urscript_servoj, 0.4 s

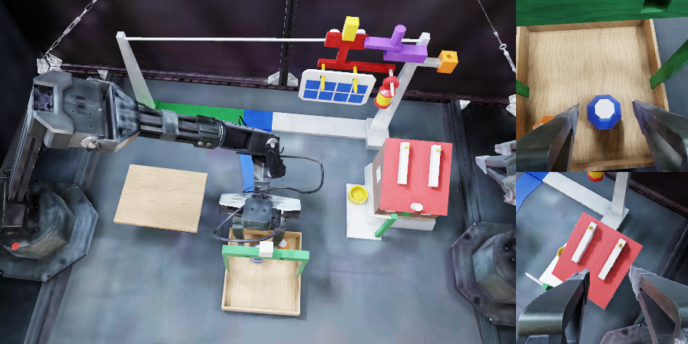R joints 21 -58 41 -46 92 70, 106 -319 291, 61 41 -68, 56 -83 0, 33. L joints 19 33 2 -44 76 126, -7 29 45, -70 -2 -71, -2 100 -1, 46. Camera -230 25 838, 44 2 -90, 9 -100 2
servoj([0.3704, -1.0148, 0.7159, -0.8001, 1.6072, 1.2152]) # right
rq_move(121) # right
servoj([0.3312, 0.5697, 0.0299, -0.7720, 1.3259, 2.1945]) # left
rq_move(71) # left

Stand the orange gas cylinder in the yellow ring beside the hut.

rq_move(116) # right
servoj([0.3708, 0.5515, -0.0024, -0.7527, 1.4090, 2.1695]) # left
rq_move(70) # left
